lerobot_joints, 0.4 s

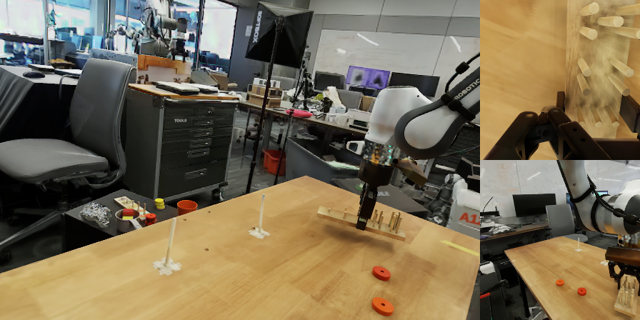R joints -41 40 24 -113 -31 147 -18, 581 -169 44, 1 -2 -100, -38 93 -2, 54. Camera 338 607 385, 64 -71 -29, -71 -69 14
{"j1.pos": -40.9, "j2.pos": 39.7, "j3.pos": 24.2, "j4.pos": -112.9, "j5.pos": -30.5, "j6.pos": 147.3, "j7.pos": -18.1, "grip.pos": 65}

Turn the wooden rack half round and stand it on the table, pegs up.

{"j1.pos": -47.2, "j2.pos": 42.7, "j3.pos": 28.4, "j4.pos": -108.8, "j5.pos": -32.5, "j6.pos": 143.4, "j7.pos": -41.7, "grip.pos": 17}
